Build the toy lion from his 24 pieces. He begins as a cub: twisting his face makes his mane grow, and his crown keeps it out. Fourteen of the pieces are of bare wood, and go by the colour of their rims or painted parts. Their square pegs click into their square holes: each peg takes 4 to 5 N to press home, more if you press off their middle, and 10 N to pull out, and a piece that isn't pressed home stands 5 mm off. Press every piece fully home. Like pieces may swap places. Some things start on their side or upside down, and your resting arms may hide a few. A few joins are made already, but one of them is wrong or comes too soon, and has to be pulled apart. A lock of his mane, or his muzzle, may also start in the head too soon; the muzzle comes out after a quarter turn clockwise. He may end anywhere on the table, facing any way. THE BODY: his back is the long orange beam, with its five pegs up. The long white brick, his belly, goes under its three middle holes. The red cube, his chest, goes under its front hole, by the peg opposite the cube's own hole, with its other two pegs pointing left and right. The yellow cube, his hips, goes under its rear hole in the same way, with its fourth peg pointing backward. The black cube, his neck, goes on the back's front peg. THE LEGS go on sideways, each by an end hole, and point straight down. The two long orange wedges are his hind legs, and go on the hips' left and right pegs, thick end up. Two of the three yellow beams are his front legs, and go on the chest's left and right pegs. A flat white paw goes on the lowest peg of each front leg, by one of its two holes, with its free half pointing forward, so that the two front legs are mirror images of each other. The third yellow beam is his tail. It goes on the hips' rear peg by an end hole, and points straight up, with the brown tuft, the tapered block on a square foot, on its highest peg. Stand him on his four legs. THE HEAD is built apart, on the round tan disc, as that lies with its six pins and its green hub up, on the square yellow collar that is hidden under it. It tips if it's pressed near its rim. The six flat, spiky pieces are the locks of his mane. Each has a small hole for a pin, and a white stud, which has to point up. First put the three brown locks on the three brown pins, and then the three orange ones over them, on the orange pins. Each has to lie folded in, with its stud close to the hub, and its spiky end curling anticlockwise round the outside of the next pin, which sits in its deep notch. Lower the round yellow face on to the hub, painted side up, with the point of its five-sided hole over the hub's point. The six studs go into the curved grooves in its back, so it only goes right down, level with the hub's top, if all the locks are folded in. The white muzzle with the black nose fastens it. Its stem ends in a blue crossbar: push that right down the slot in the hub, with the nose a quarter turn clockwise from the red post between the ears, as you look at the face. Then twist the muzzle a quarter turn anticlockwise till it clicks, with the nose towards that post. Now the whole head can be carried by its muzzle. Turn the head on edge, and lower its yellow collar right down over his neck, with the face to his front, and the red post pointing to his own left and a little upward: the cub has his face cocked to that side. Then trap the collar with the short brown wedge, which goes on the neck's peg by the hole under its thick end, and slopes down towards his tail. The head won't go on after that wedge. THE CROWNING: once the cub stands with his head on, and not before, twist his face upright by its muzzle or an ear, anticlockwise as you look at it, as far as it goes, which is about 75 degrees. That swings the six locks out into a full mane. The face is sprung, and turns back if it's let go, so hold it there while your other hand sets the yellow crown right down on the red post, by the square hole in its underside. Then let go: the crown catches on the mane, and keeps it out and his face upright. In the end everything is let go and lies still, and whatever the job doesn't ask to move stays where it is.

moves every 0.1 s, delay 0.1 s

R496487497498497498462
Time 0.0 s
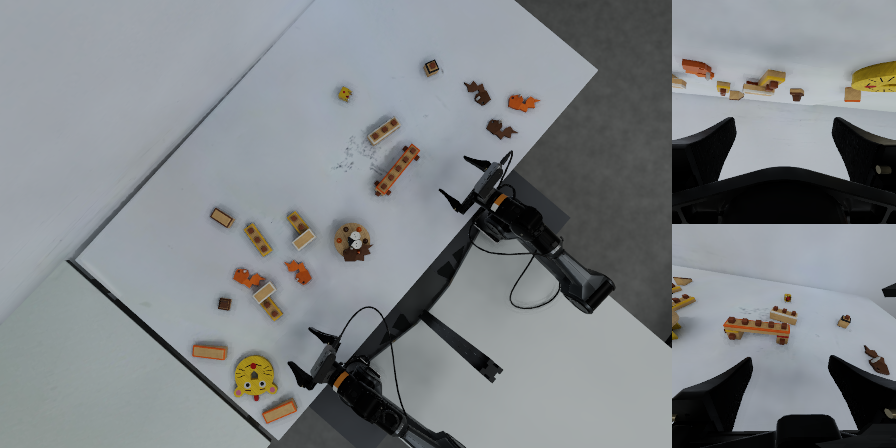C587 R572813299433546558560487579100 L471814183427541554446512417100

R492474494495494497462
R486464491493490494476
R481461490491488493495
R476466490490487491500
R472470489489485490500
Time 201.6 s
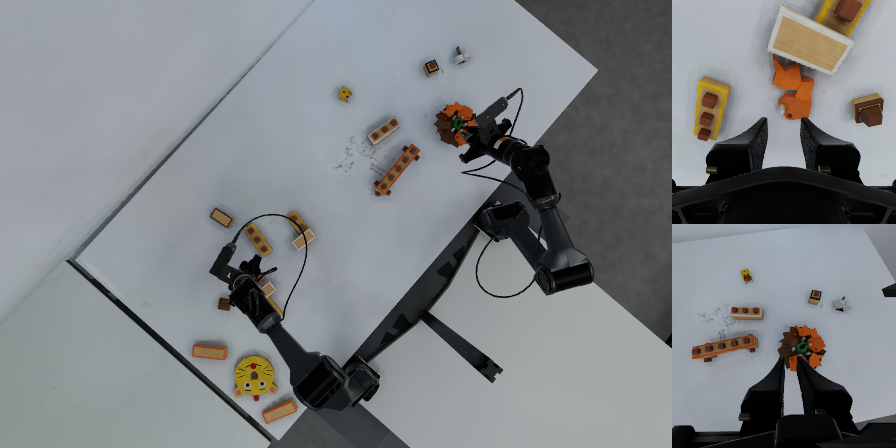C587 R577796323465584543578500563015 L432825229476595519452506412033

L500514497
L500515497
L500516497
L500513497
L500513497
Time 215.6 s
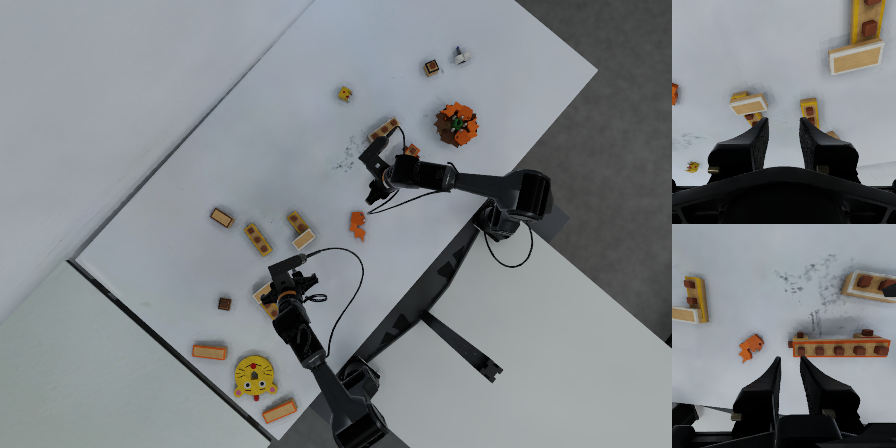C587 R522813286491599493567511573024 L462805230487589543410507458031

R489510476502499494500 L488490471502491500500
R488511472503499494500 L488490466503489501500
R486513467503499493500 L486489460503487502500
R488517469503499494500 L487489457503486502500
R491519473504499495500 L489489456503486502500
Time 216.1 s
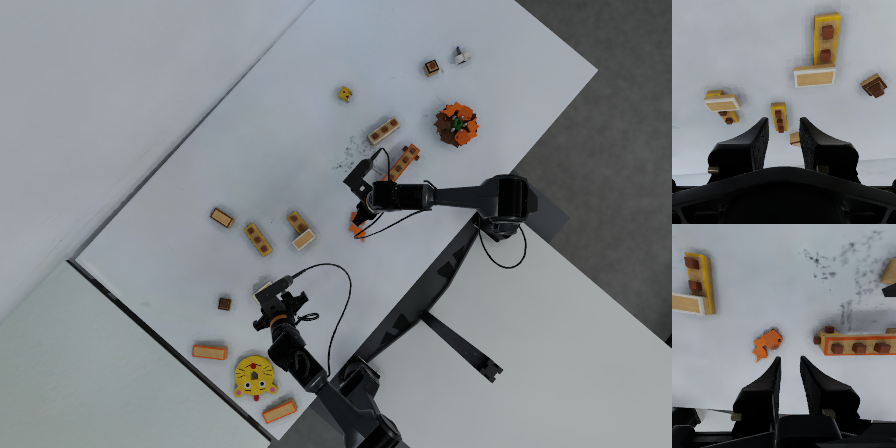C587 R517817275497600495566506575024 L456802218480588544416508446031

R493519477504500496500 L492490458503487502500
R495512487503500497500 L495491458503486503500
R495506495 L498492456503485503500
R496501500 L499493461503486503500
R496500501 L502495464502487503500
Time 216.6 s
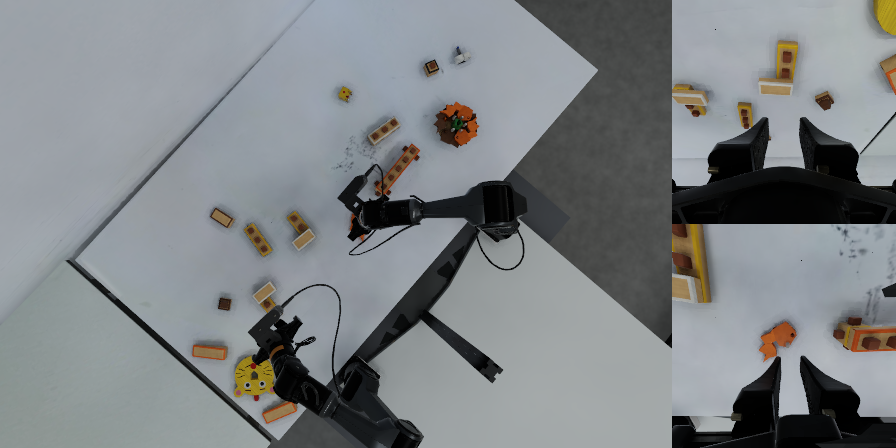C587 R517823267503600497566501575024 L453799200467585542429507430031

R497500501 L503496467502488503500
R497500501 L504496470502489503500
R497500501 L504497476502491502500
R497500501 L504497481501492502500
R497500501 L505498484501493502500
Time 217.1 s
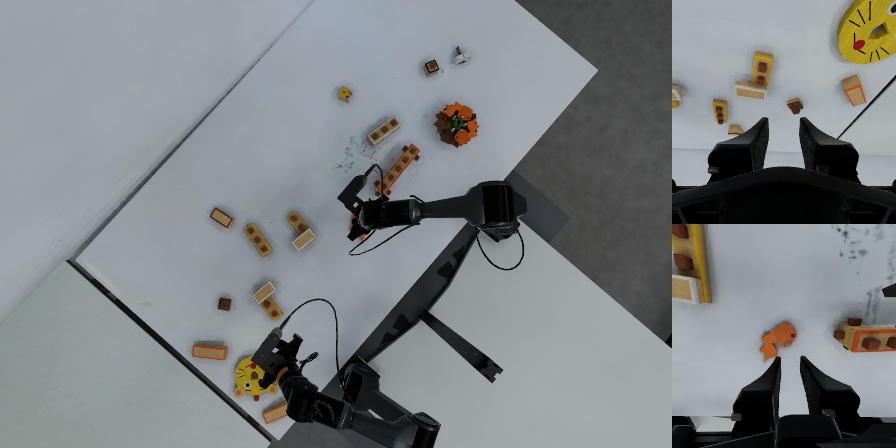C587 R516823267502600497566501575024 L454798188458582538440506420031

R498501501 L505498486501494502500
R498501501 L504499487501494501500
L504499488501495501500
L504499489501495501500
L504499490501496501500
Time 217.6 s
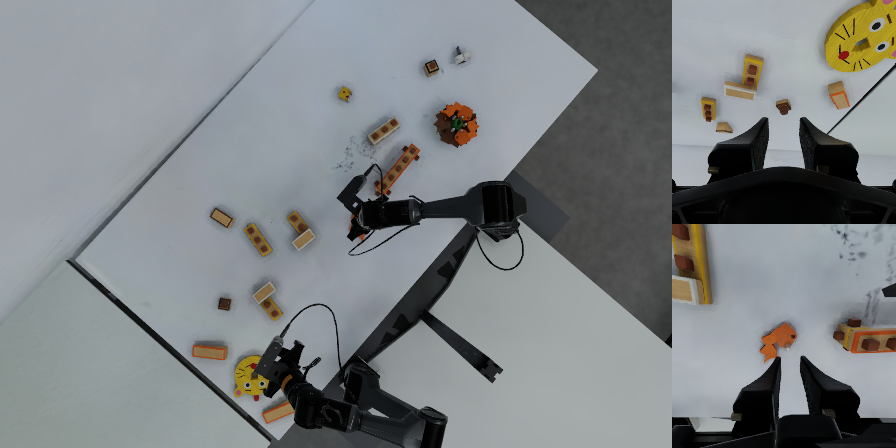C587 R516823268502600497566500575024 L455798183453581536446506416031

L504499492500497501500
L503499495
L503499497
L503499497
L502499497
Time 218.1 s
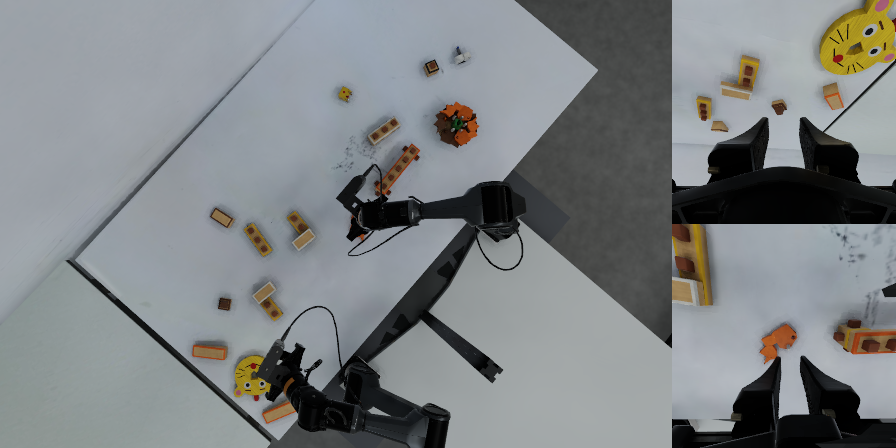C587 R516823268502600498566500575024 L455797181451580535448505415031

L502499497
L502499497
L502499497
L502499497
L502499497
L502499497
L502499497
L502499498
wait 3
R498508501500498500500
R497515501500496500500
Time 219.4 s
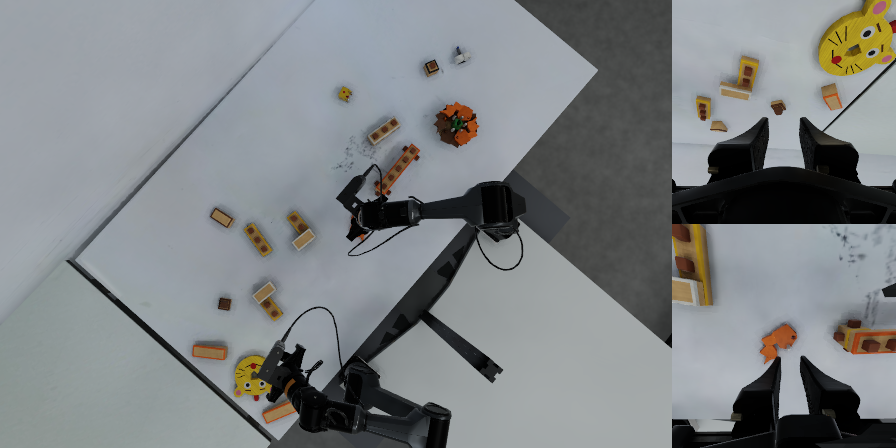C587 R516823268502600498566500575024 L456797180451580534449505414031

R496519502500495500500
R498518502500495500500
R500515502500497500500
R502513502
R502510502
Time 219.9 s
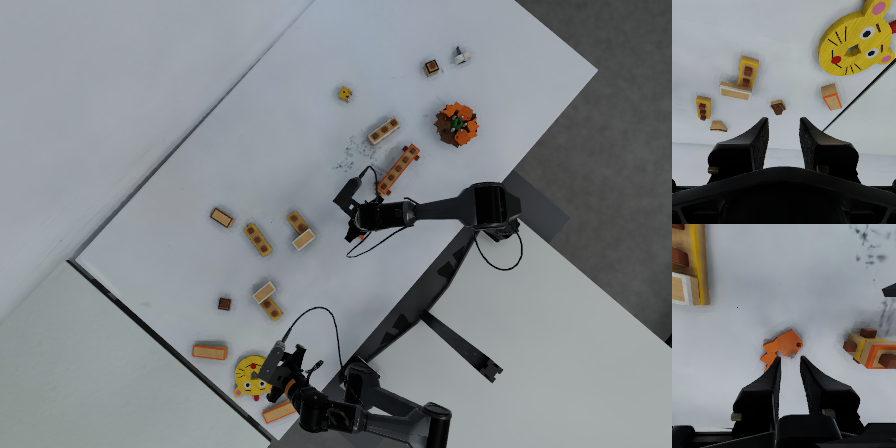C587 R514829267502600498562500578024 L456797180451580534449505414031

R502510503
R502511503
R503510503
R503510503
R503510503
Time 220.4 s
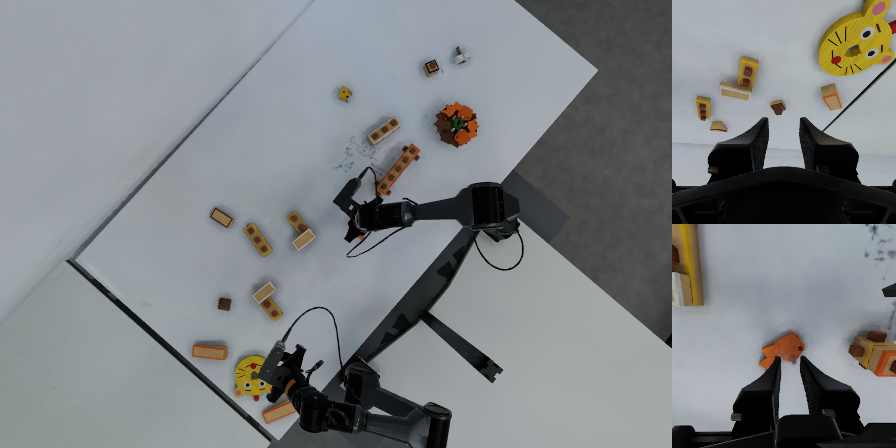C587 R514831267501600498562501578024 L456797180451580534449505414031

R503508503
R503506503
R503504503
R503504503
R502503502
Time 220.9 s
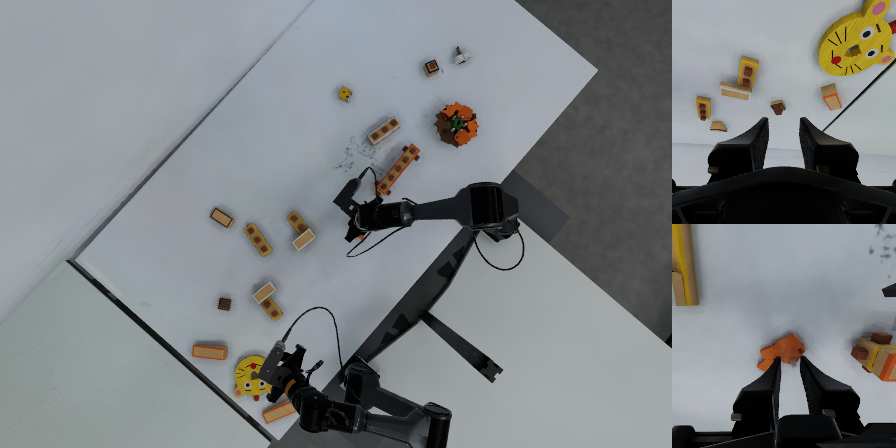C587 R514833267501600498562501578024 L456797180451580534449505414031

R501502501
hold
hold
R501501501500499499475
R501500501500500499475
R501500500500500500489
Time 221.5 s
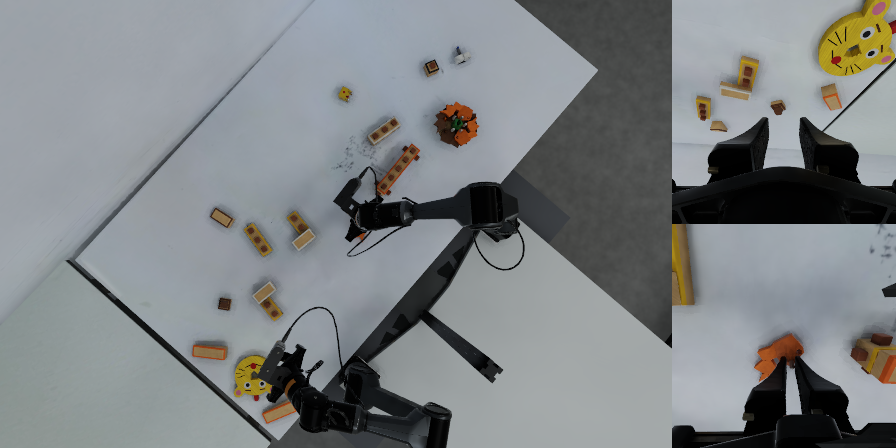C587 R514834268502600498562500579008 L456797180451580534449505414031

R501500500500500500495
R501500500500500500495
R501500500500500500495
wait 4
R502486505501499500495
R503472509501498501495
R506460522501494503495
R507453534502491506495
R511451544503488508495
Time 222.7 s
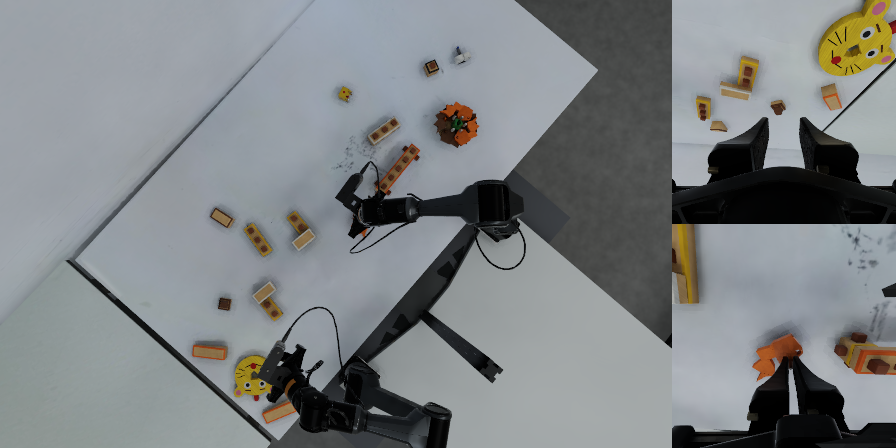C587 R516827272501600499559500581006 L456797180451580534449505414031

R516453548504487508495
R523456548506485508495
R529459546507485507495
R534460544509484506495
R536460542510484506495
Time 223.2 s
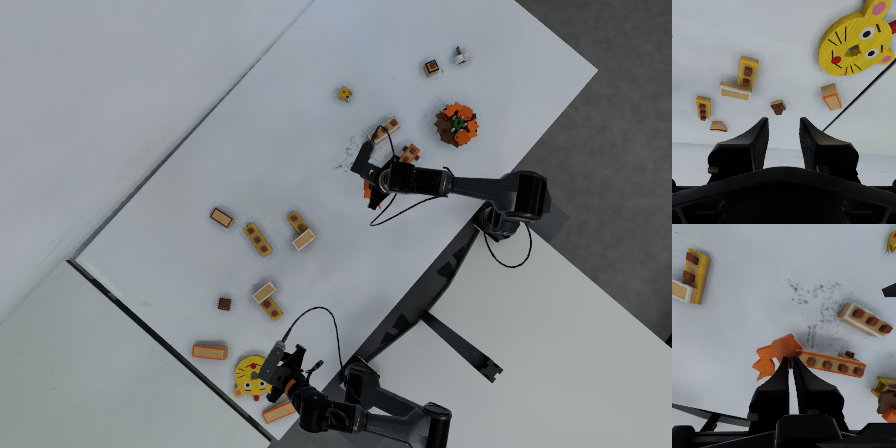C587 R524810292489599505543500591006 L456797180451580534449505414031

R535467536509487504495
R534474531508489502495
R530480526507492501495
R530488526505496499495
R531495527502500498495
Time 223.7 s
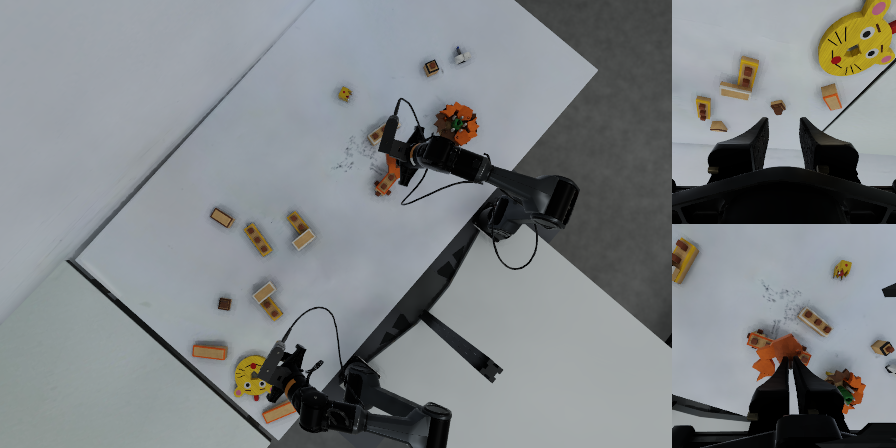C587 R538799307483598514528491596006 L456797180451580534449505414031

R530500527500503496495
R531503525498505496495
R531505523497507496495
R532507523496508496495
R521504514497505497495
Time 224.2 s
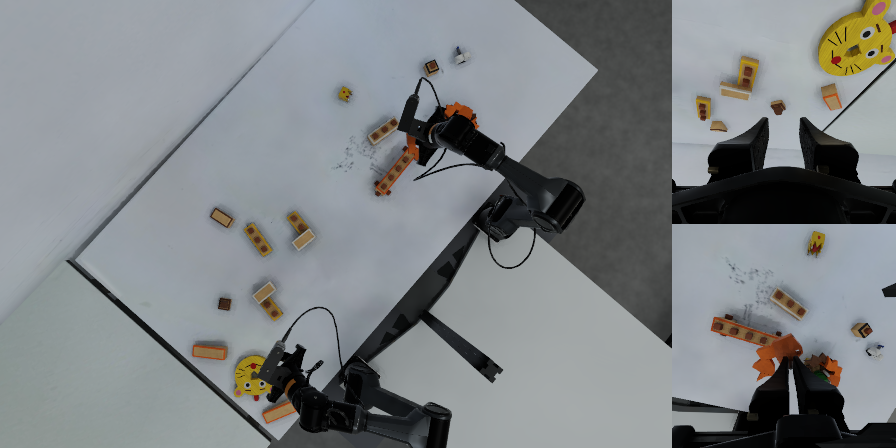C587 R551801320491598516533488594006 L456797180451580534449505414031

R522505512496506497495
R527507513494507497495
R532510516493508496495
R522508511495505497495
R518509507494504498495
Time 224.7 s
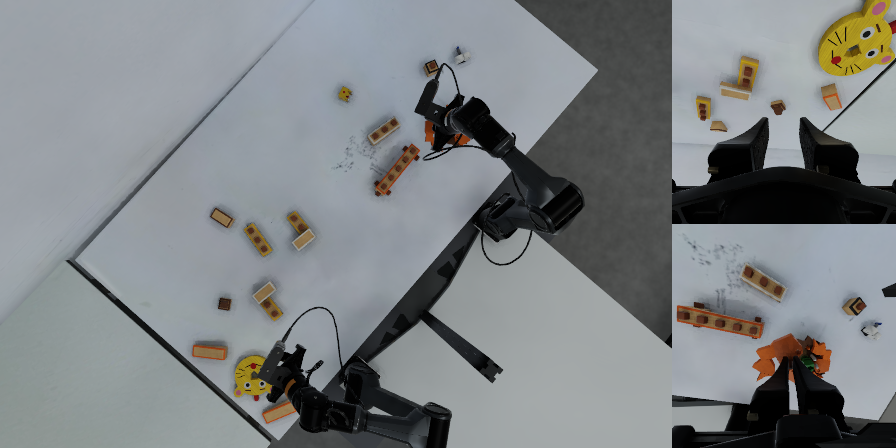C587 R563804327498599513542490590006 L456797180451580534449505414031

R516510505494504498495
R517511505493504498495
R514510504494504498495
R509507502495503499495
R505507500495502500495
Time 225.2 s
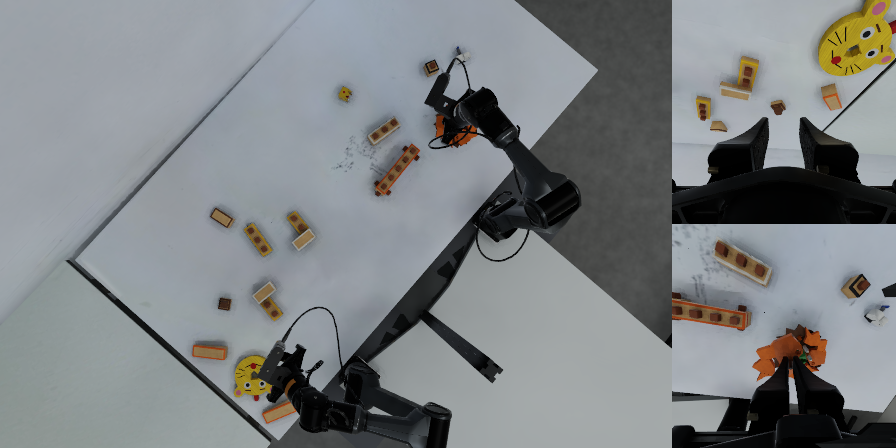C587 R571807331502600507546493588006 L456797180451580534449505414031

R502508499495501500495
R501508499495501500495
R501508500495501500495
R501508500496501500495
R500508500496500500495
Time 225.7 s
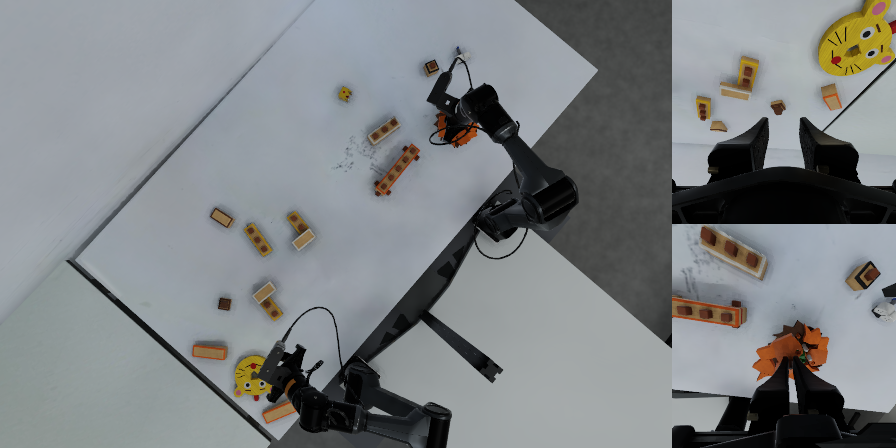C587 R573811331504600503548496588006 L456797180451580534449505414031

R499506500497500501495
R498503500
R497501500
R496500500
R496500500
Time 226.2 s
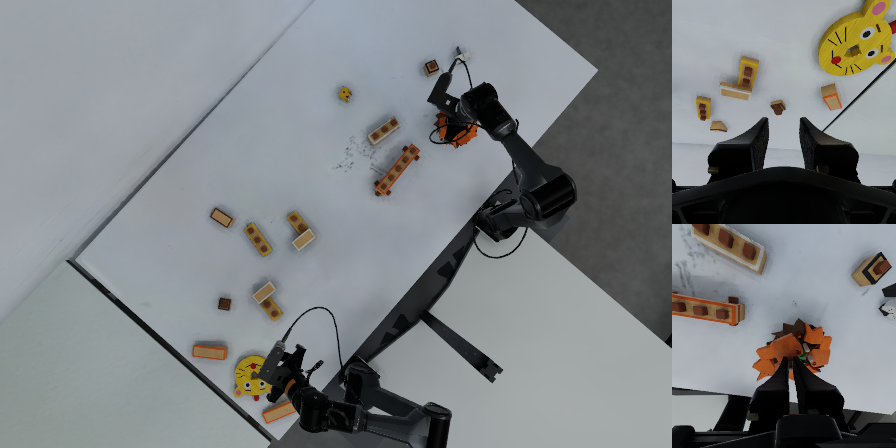C587 R574813331505600500547498588006 L456797180451580534449505414031

R496500500
R496500500
R496499501
R496499501
R497499501
R497498501
R497498501
R497498501
R497498501
R497498501
R498498501
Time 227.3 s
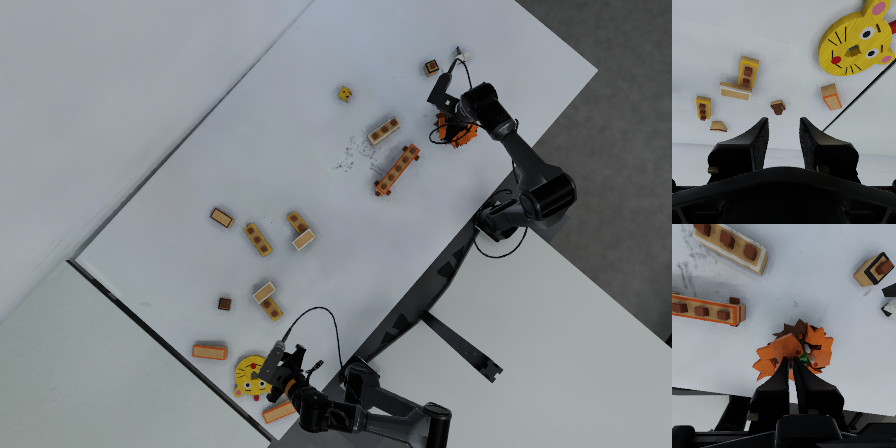C587 R574813331504600499548499588006 L456797180451580534449505414031

R498498501
R499498501
R499499501
R499499501
R499499501
R499499501
R499499501
R499499501
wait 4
R500503503500499501495
R500507505500498502495
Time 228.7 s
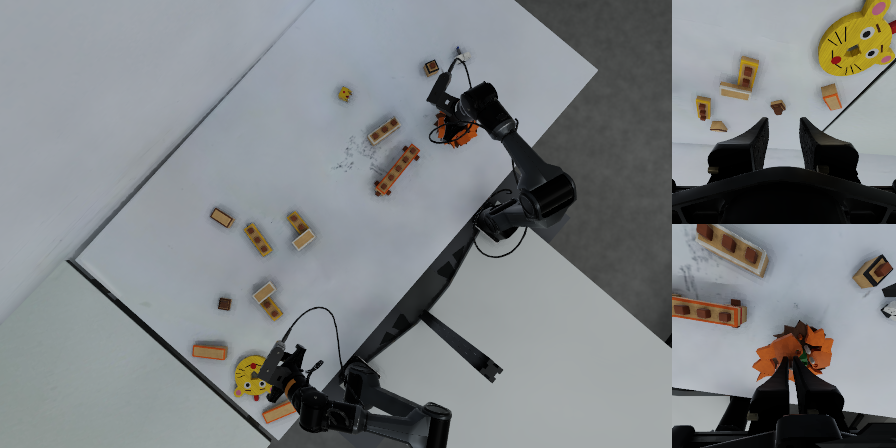C587 R573813331503600499548499588006 L456797180451580534449505414031

R500507506
R501508505500498502495
R501509504
R502509503499498502495
R502509501
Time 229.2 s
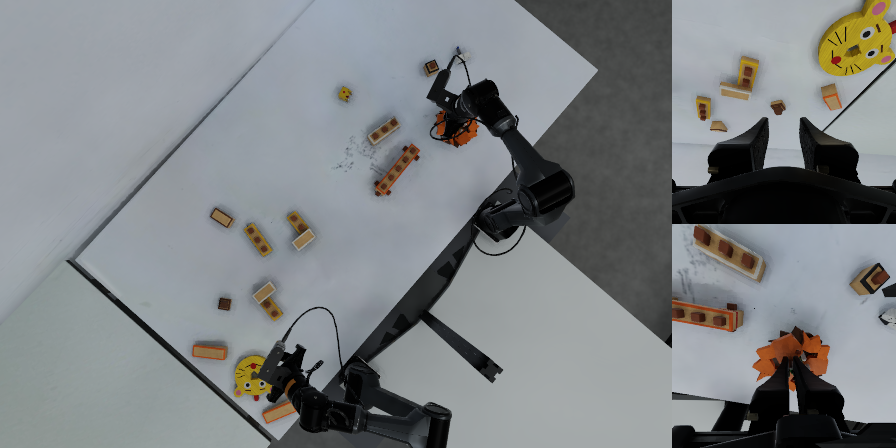C587 R572815334500600500546500589006 L456797180451580534449505414031

R502509500499499499495
R502508499
R502507498
R502506497
R502506497
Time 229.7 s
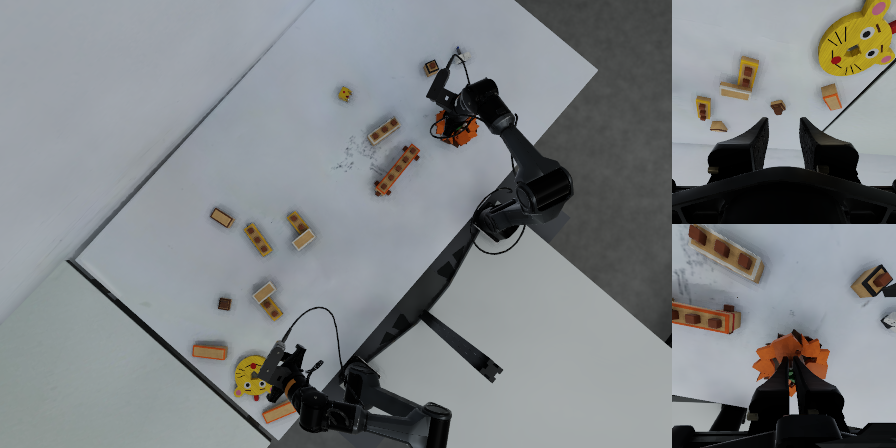C587 R572816335499600500545501589006 L456797180451580534449505414031

R503505497
R503505497
R503504497
R502504497
R502504497
R502504497
R503504497
R502504497
R502503498
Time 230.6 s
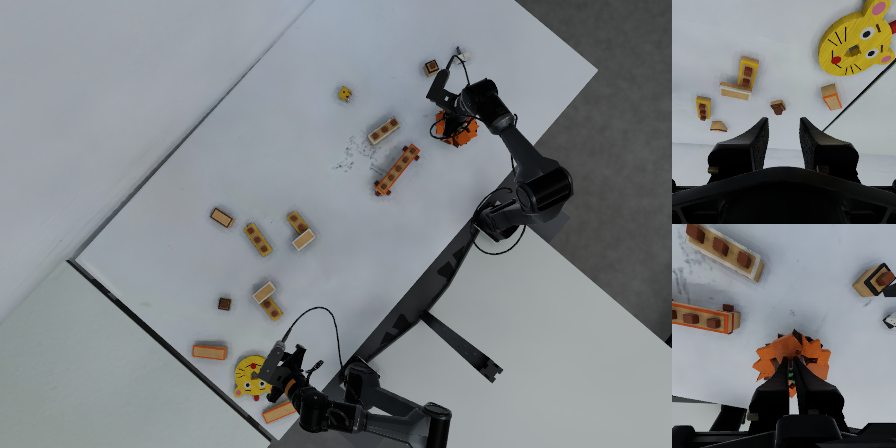C587 R572817335499600499545501589006 L456797180451580534449505414031

R502502498
R502502498
R502502498
R502502498
R502502498
R502502499
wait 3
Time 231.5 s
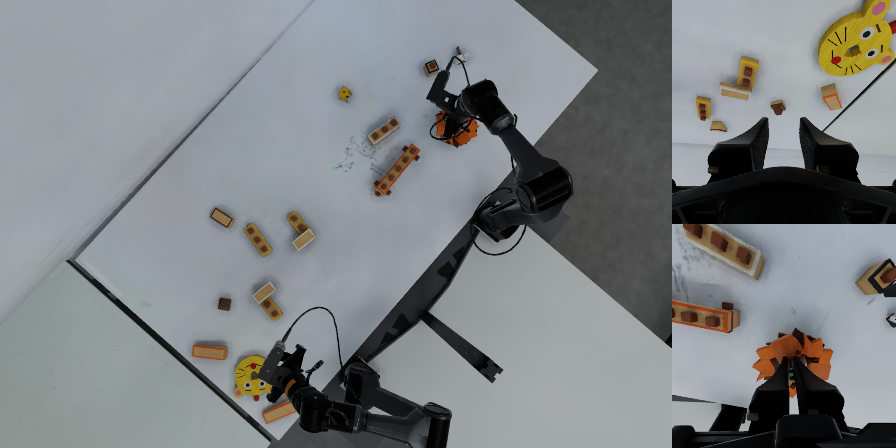C587 R573818334500600499545501589006 L456797180451580534449505414031

hold
hold
R501500499
R501501499
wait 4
R500500500500499500495
R501501500
R501502500500498501495
R501502500
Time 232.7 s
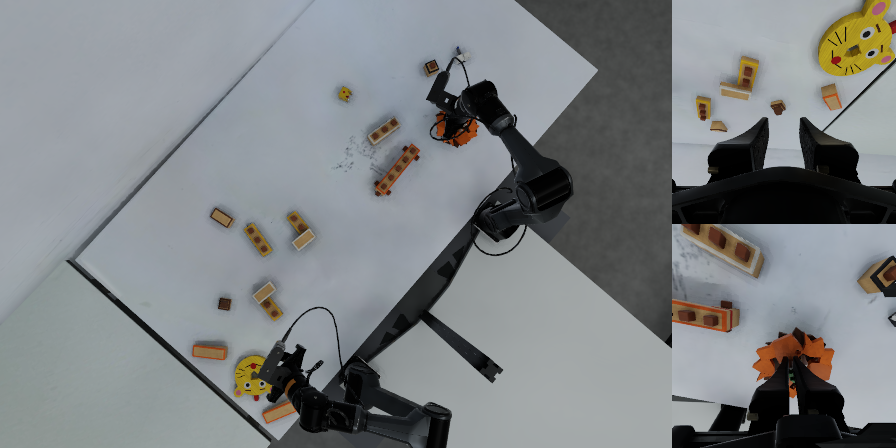C587 R573819334500600499545501589006 L456797180451580534449505414031

R501502500
R501502500
R501503500
R501503499
R501503499
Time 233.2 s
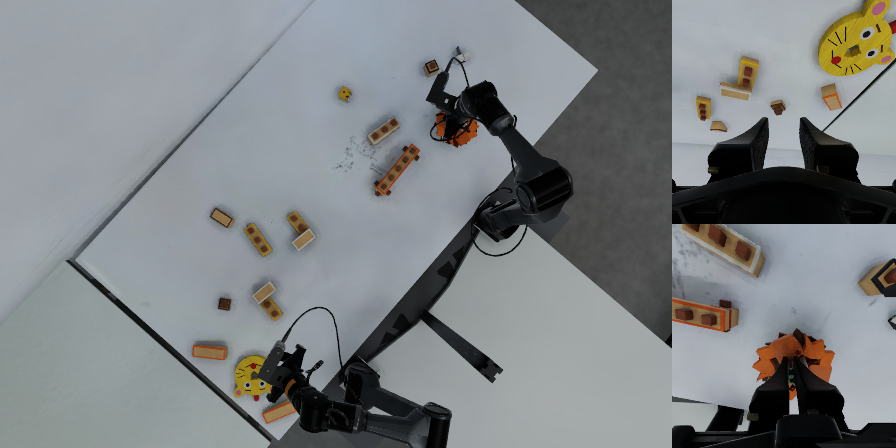C587 R573819334500600500543500590006 L456797180451580534449505414031

R501502499
hold
hold
hold
hold
hold
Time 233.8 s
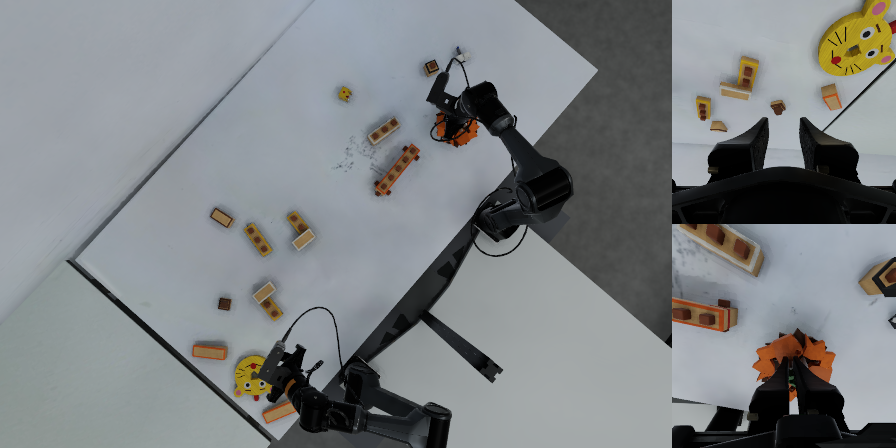C587 R574820334500600500543500590006 L456797180451580534449505414031

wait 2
R500501500
R501501500500502500495
R501502500
R501503500
R501502501500498500495
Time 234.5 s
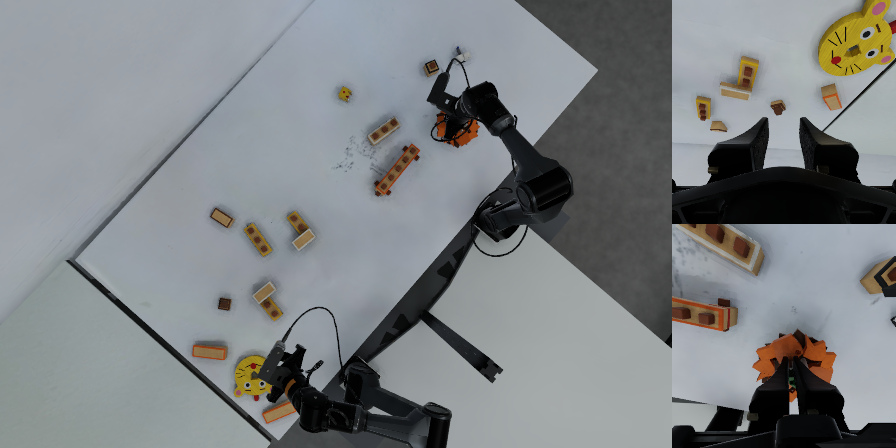C587 R574820334500600499543501590006 L456797180451580534449505414031

R501502501500496500495
R500502501500496500495
R500502501
hold
hold
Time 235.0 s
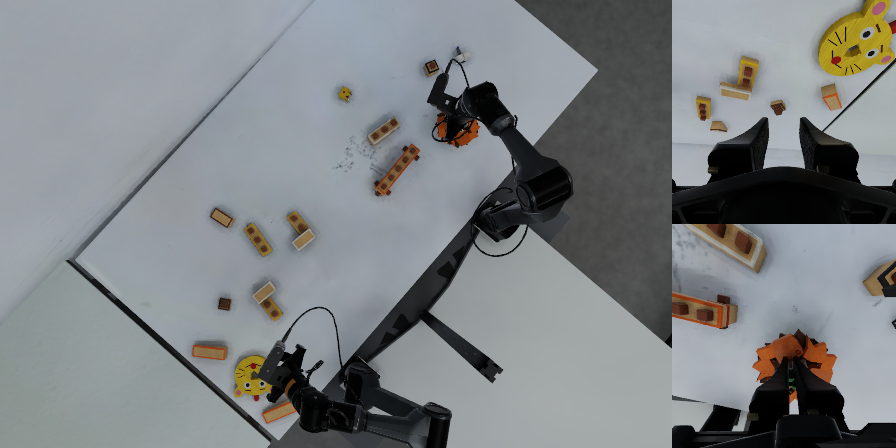C587 R574821334500600499540501591006 L456797180451580534449505414031

hold
hold
R499501501500500500514 L495508491496500496519
R500501501500500500510 L491515481491500492519
R500488500501501500506 L489521473487501489510
R500474500 L487523468486502487500
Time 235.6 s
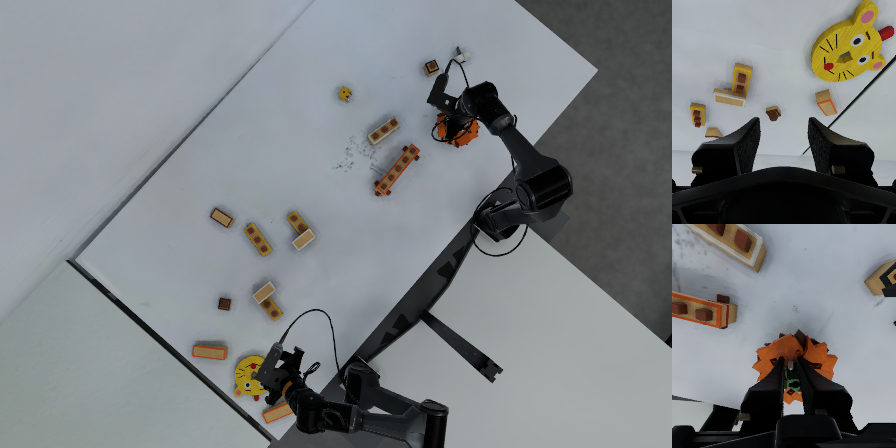C587 R574821334500600498540501591015 L455800177454584530449503414049

R501461498504504504500 L489524465486502485500
R501452497507507507500 L491525464487503484500
R502451494509511510500 L494525463488503483500
R501452491510513512500 L496525462489503483500
R500465493507510509500 L498516474493503488500
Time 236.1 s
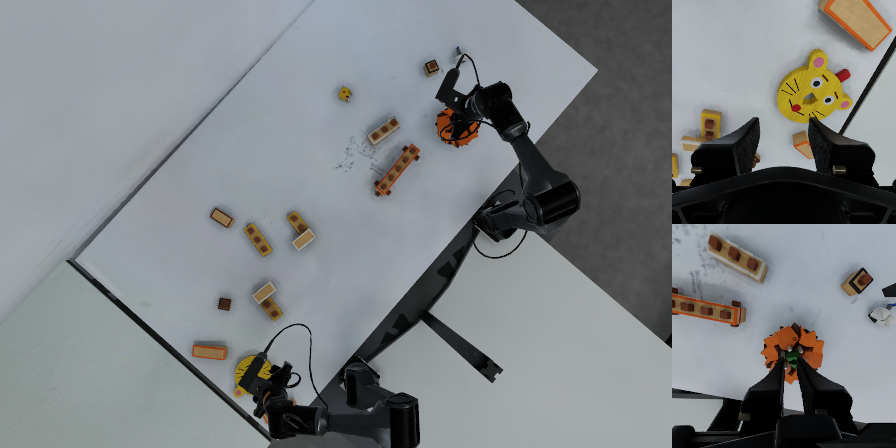C587 R575808333493600505547499588015 L452811162476596515448500415050

R501468491507510510500 L501516474494503488500
R502468489508510511500 L502519472495503486500
R501474490507508509500 L502515476496502488500
R501481489506508509500 L503517480496502490500
R501487490506509509500 L502518484497502492500
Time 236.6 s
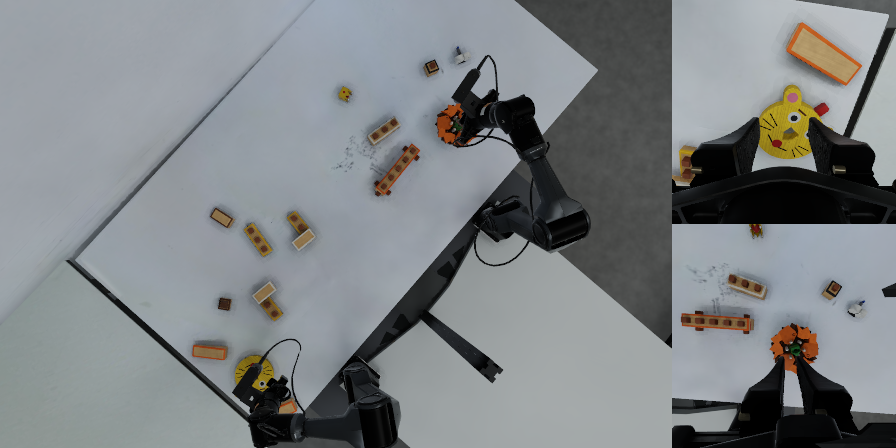C587 R575796330482597516557497582015 L452818151492599508445502416050

R501489491507509509500 L502518485498502492500
R500493491509510511500 L501513490499502495500
R500497491510511512500 L500507494
R500497494508509510500 L499503497
R500497496507508509500 L499503498
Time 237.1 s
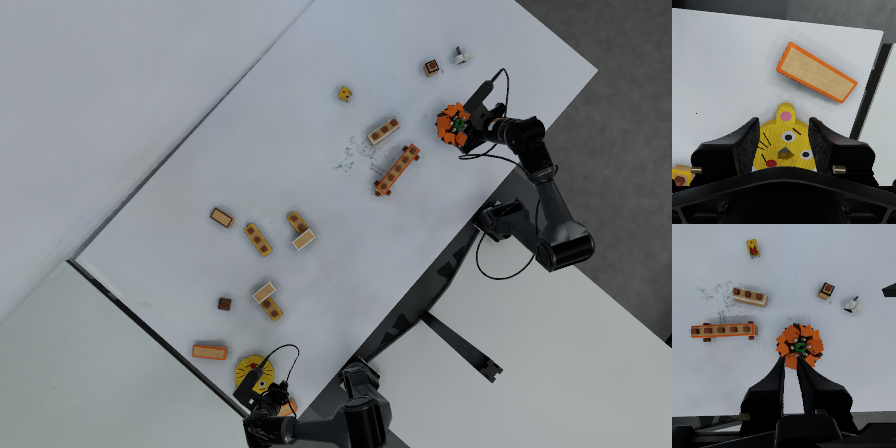C587 R576795325473593527567498574015 L453823148500600507444505417050

R501498497507508509500 L500503499
R501499496507508509500 L500503499
R500497498506506507500 L500503499
R500497499506506506500 L500503499
R501498498506507507500 L500503499
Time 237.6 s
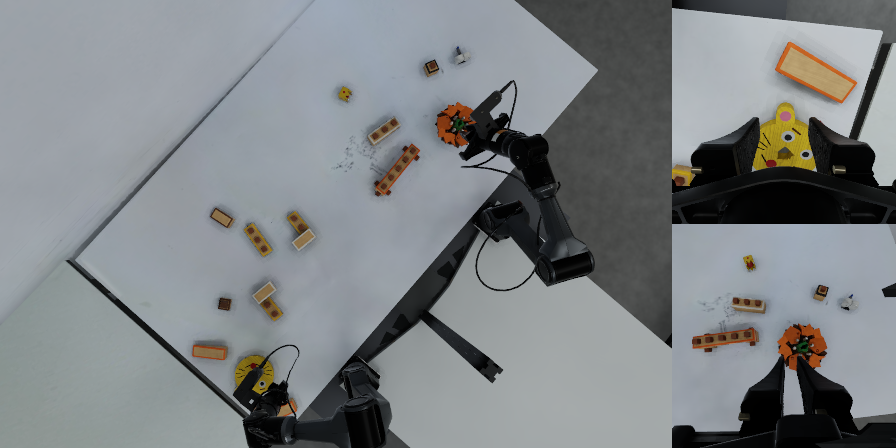C587 R577797323468588535573499568015 L453823148500600506444505417050

R502498498506507507500 L500502499
R501497499505505505500
R499495501503503503500
R499494502503502502500
R499494501502501502500
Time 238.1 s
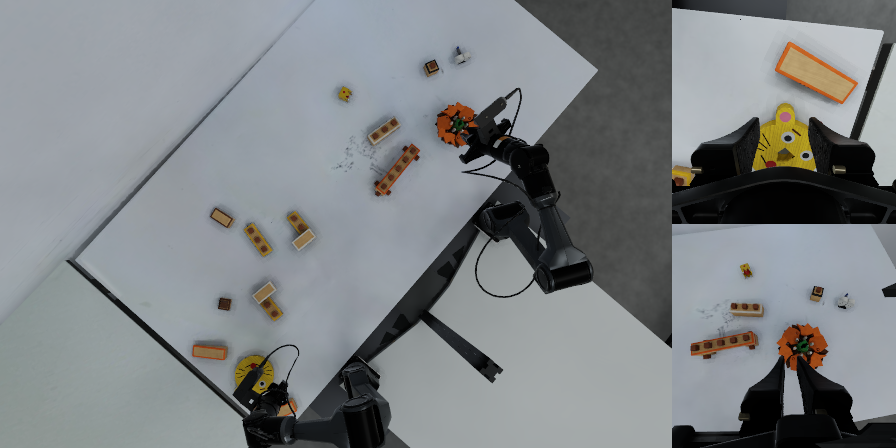C587 R577798323466585540577501564015 L453823148500600507444506417050

R499494501
R499494501
R499494501
R499494500
R499495500
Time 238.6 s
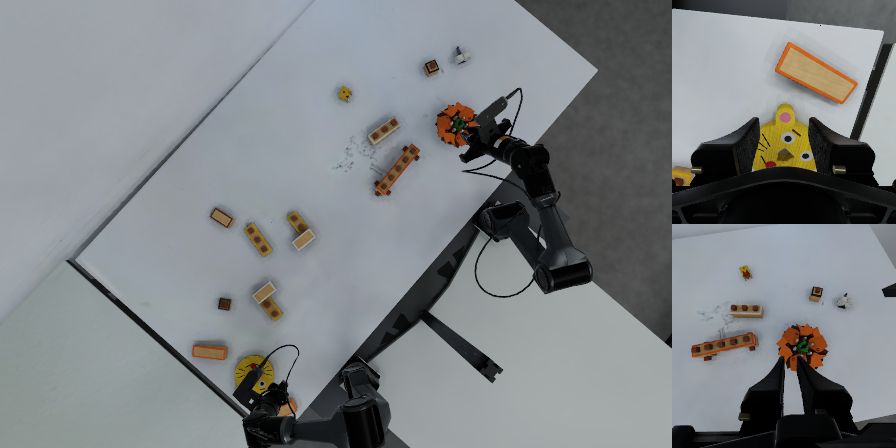C587 R577798323465585541578501563015 L453823147500600506444506417050

R499495500
R499495500
R499494500
R499494500
R499495500
R499496501
R499496501
R499495501
R499496501
R499496500
R499496501
R499496501
R499496500
R499496501
R499496501
R499496501
R499496501 L500503500
R499496501 L500506500
R499496501 L500509500
R499496500 L500510500
R499496500 L500510500
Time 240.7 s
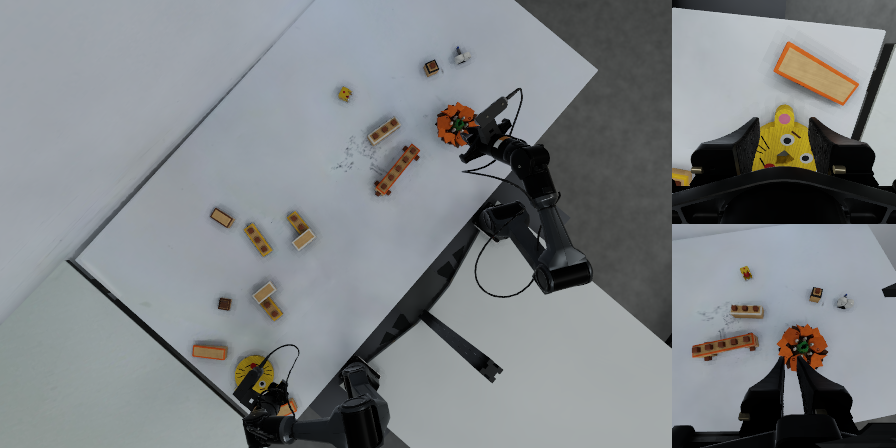C587 R577797323465584541578501563015 L453825147500600506444506417050

R499496501 L500508501
R499496501 L500508501
R499496501 L501509501
R499496501 L501510501
R499496501 L501510501
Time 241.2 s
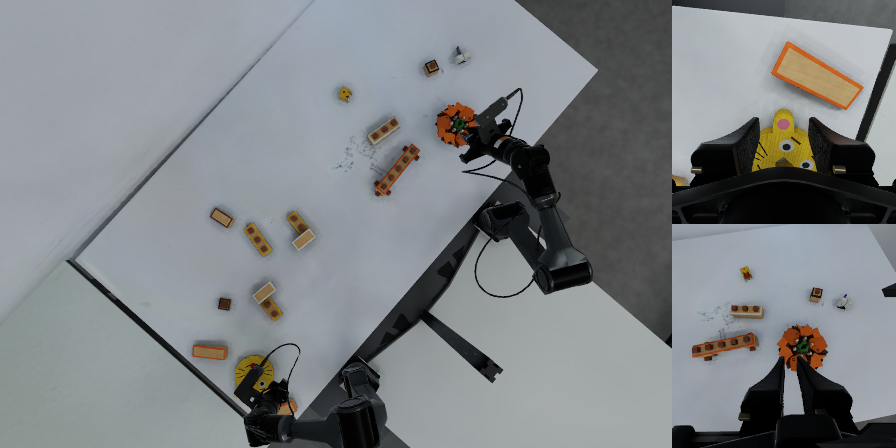C587 R577797323465584541578501563015 L453828147500600506444505417050

R499496501 L500510501
R499496501 L500508501
R499497501 L501508501
R499497501 L501508501
R500498501 L501507501
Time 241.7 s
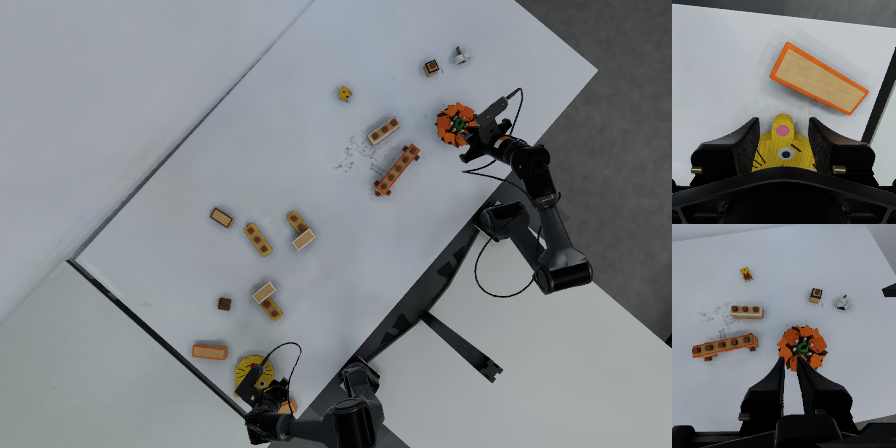C587 R577797323465584541578501563015 L453832147500600506444505417050

R500498501 L501508501
L501509501
L501507502
L500507502
L500507502
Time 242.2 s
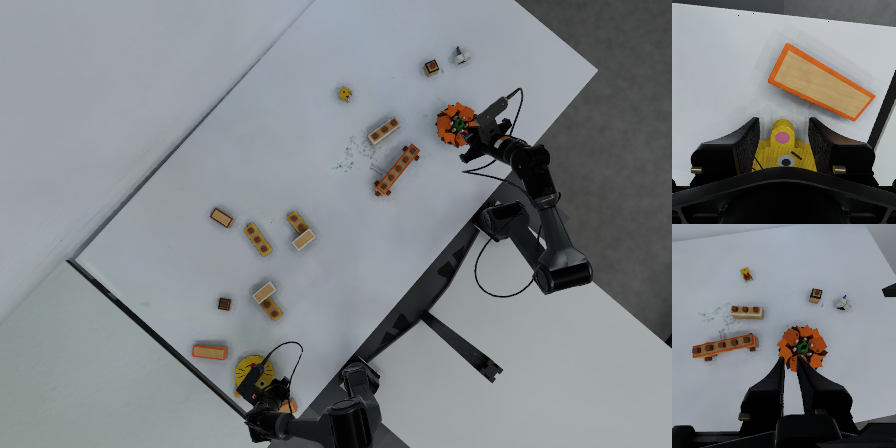C587 R577797323465584542578501563015 L453834147500600506444505417050

L501506502
L501504502
L501502502
L501501502
L501501502
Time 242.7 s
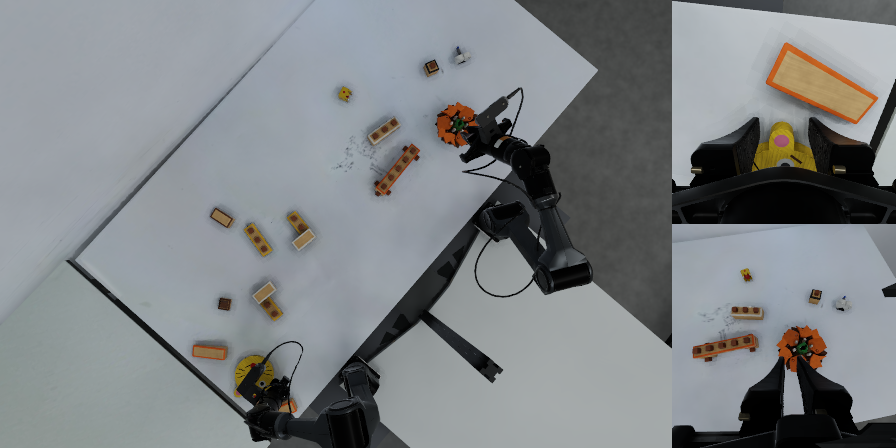C587 R577796323465584542578501563015 L453836147500600506444505417050

L501501502
L501501502
L501501502
L501501502
L501501502
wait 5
L500500501500499500460
L500500501500499500460
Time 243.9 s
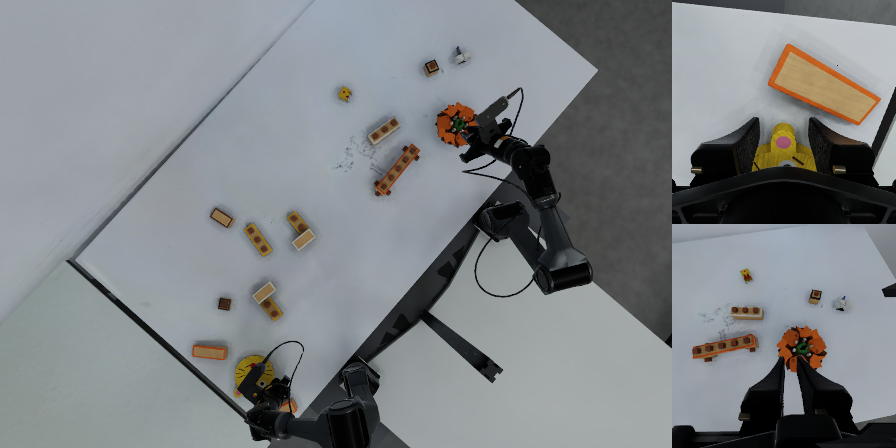C587 R577796323465584542578501563015 L453836147501600506444505418043

L500500501500499500464
L500500500500500500476
L500500500500500500476
L500500500500499500476
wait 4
L499484500
L499468500
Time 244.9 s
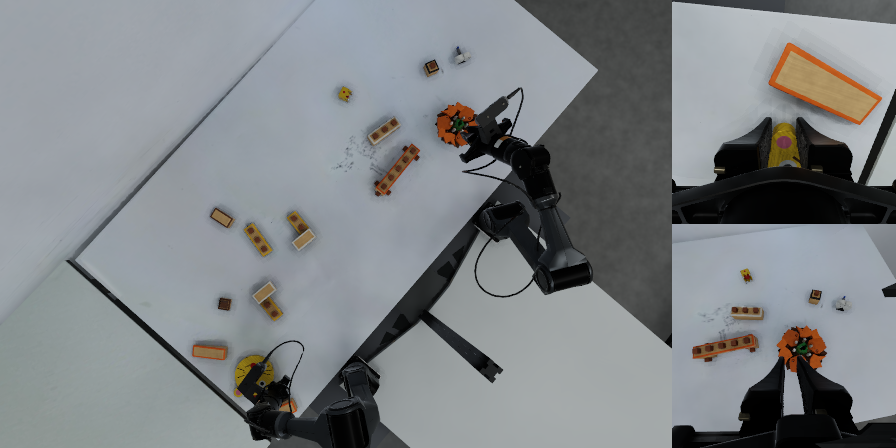C587 R577796323465584542578501563015 L453836147501600506444505418025

L497454506
L497448511
L497460523500499500490
L497474533499498499490
L497484532
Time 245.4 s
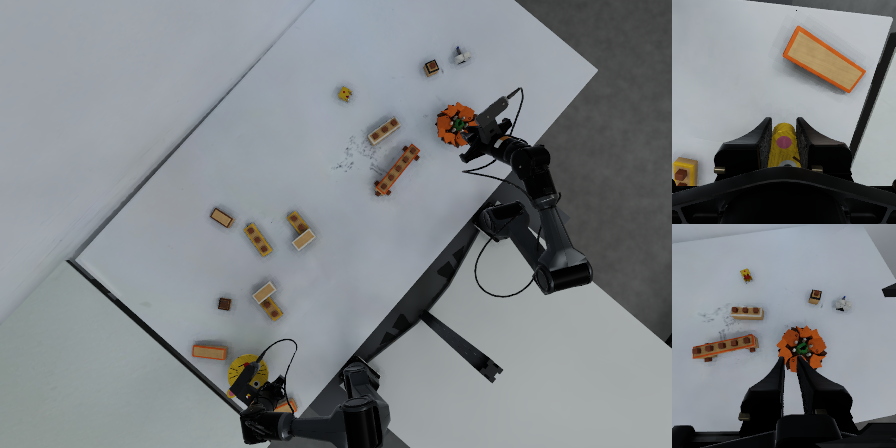C587 R577796323465584542578501563015 L452822153501600507444506417025

L498490533499497500490
L499493535499497500490
L500495540499496500490
L500496527499497500490
L502497526498497500490
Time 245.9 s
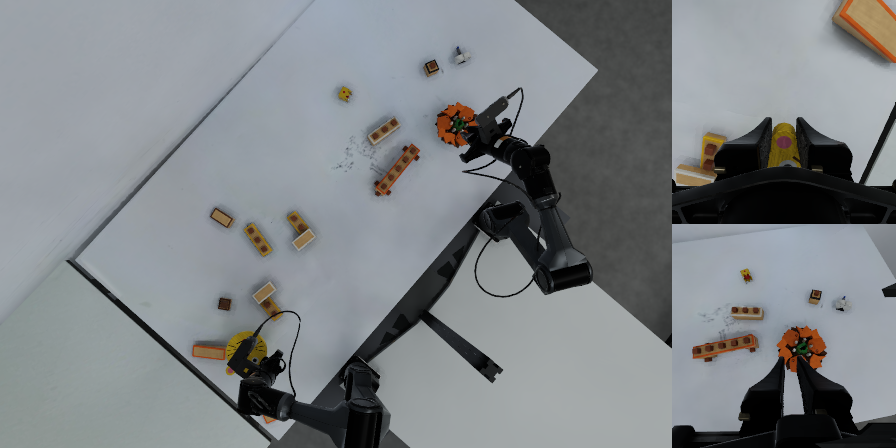C587 R577796323465584542578501563015 L452820169502600507447507415025

L505497530498497500490
L507497538498497500490
L504497526
L506497526499497501490
L510497529
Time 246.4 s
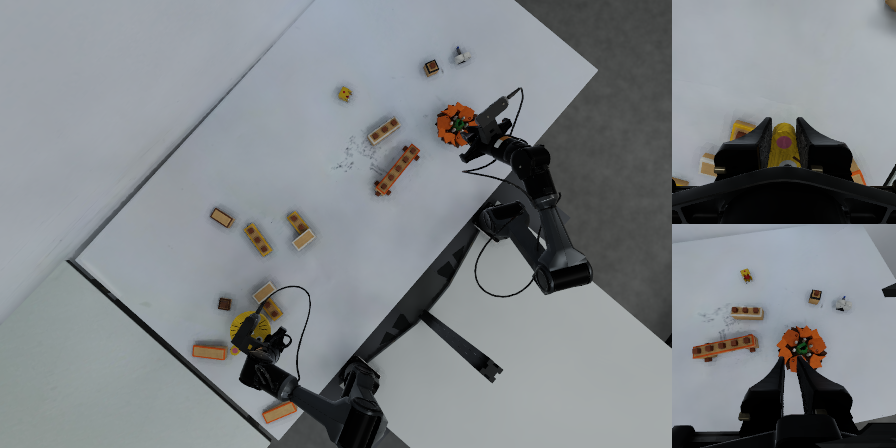C587 R577796323465584542578501563015 L455820183503600506450506414025

L513497536499497501490
L508497525
L510496525499497501490
L514496527499497502490
L518496533499497502490
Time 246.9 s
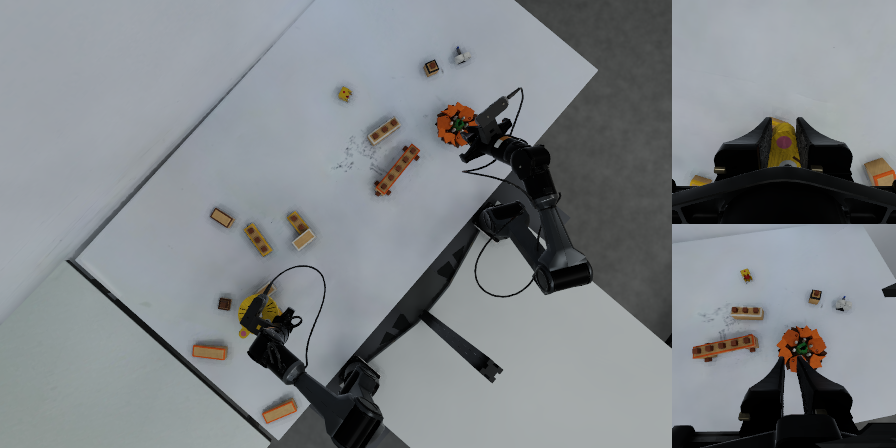C587 R577796323465584542578501563015 L461820194503600505452506412025

L512497523
L514497522
L518497524499498502490
L524496530500497502490
L516496521500497502490
